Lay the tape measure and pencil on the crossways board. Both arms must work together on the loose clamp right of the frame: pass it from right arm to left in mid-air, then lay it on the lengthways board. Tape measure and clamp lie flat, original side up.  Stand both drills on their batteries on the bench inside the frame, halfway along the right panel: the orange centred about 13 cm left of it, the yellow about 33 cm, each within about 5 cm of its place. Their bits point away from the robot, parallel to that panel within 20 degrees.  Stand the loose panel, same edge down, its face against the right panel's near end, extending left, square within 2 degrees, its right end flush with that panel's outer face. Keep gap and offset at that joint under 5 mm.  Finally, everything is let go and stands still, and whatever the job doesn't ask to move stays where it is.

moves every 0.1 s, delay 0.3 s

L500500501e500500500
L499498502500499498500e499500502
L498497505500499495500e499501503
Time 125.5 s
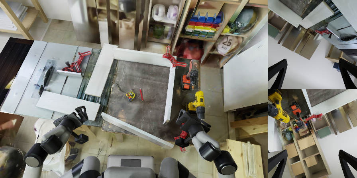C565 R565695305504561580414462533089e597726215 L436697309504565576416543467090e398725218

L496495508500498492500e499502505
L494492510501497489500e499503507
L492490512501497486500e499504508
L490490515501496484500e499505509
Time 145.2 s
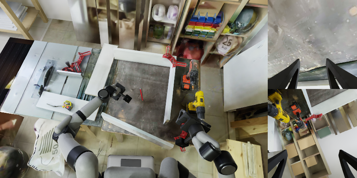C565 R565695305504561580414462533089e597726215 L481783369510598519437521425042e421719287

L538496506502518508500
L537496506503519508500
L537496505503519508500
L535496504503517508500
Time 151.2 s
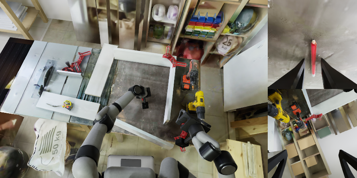C565 R565695305504561580414462533089e597726215 L517799375495596528401500483010e465717300

L500500500500500500495
L500500500500500500495
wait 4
L494481498
L487461497499499500495
L472464498500498501495
L460478500500496501495
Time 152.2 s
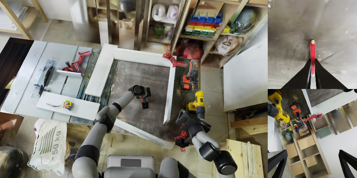C565 R565695305504561580414462533089e597726215 L518798373497596526401501484006e461717300

L456493493498496501495
L469498495498497501495
L471494496499498500495
L472489493499499499495
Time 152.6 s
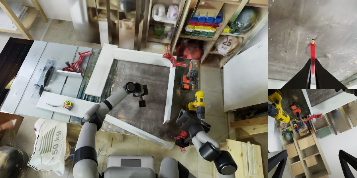C565 R565695305504561580414462533089e597726215 L507786372497597524402502481006e448713299

L464486493498498500495
L470493497498497501495
L472494496499498501495
L472490492498499499495
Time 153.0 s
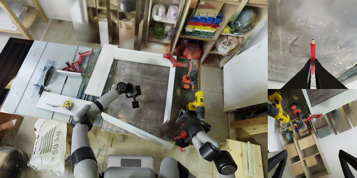C565 R565695305504561580414462533089e597726215 L496783369498598522402503479006e438711297

L466488491498498499495
L471492496
L472493495499498500495
L474491491498498499495
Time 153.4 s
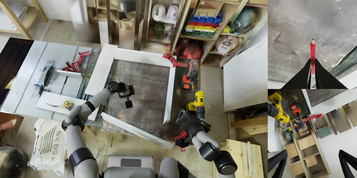C565 R565695305504561580414462533089e597726215 L485780367498598519403503475006e429707294

L466489490
L472494494
L475496491499497501495
L474494487499496500495
